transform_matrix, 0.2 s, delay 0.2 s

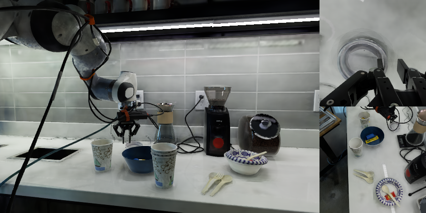R 576 457 65, 3 19 -98, -99 16 0, 28. Camera 250 -418 325, 51 85 -9, 86 -52 -1
matrix: -0.161 -0.987 0.028 0.576 -0.968 0.164 0.188 0.457 -0.190 0.003 -0.982 0.065; gripper: 0.028

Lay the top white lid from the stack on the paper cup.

matrix: -0.156 -0.988 0.009 0.579 -0.966 0.155 0.210 0.461 -0.208 0.025 -0.978 0.061; gripper: 0.029
